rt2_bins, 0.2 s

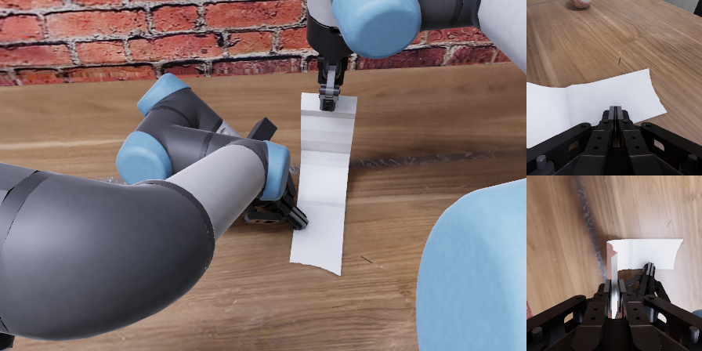R 704 -107 220, 6 -2 -100, -96 25 -7, 8. L 637 -58 22, -42 -67 -61, -84 54 -1, 1. Camera 93 60 799, 63 -8 -77, -12 -99 0

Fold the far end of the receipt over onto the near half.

0 137 125 126 129 130 129 255 128 128 128 128 128 128 255
